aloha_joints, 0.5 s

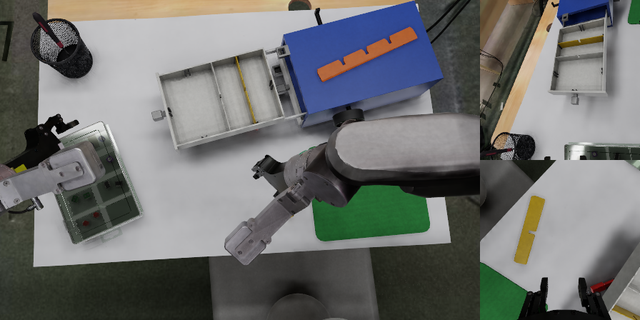R joints 70 17 -92 -104 -6 43 64, 284 90 115, 4 26 -96, 70 68 21, 41. L joints -62 107 84 -117 -28 4 -31, 355 383 206, 55 -32 -77, -83 -34 -45, 39. Camera 204 146 816, 17 -1 -98, -6 -100 0
[-1.076, 1.874, 1.473, -2.041, -0.497, 0.076, -0.534, 0.56, 1.222, 0.289, -1.614, -1.822, -0.113, 0.746, 1.123, 0.59]

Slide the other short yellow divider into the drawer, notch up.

[-1.076, 1.874, 1.473, -2.041, -0.497, 0.076, -0.534, 0.57, 0.975, 0.346, -1.548, -1.801, 0.061, 0.903, 0.981, 0.61]
